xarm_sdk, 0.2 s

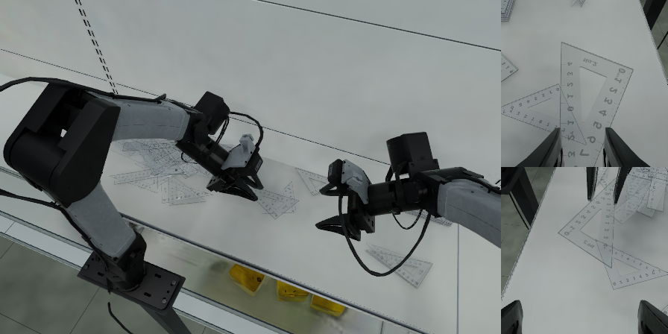R 241 -18 116, -16 80 -58, 99 17 -4, 78. L 243 132 88, -3 -82 -58, -100 2 2, 28. Camera -122 -1 725, 54 21 -82, 37 -93 0
right.set_servo_cartesian([240.7, -18.1, 116.4, -176.3, -54.2, 96.6])
right.set_gripper_position(673)
left.set_servo_cartesian([243.4, 132.0, 88.4, 177.9, -54.7, -89.4])
left.set_gripper_position(246)

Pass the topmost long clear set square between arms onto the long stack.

right.set_gripper_position(667)
left.set_servo_cartesian([240.0, 115.9, 95.5, 178.9, -55.2, -91.3])
left.set_gripper_position(219)
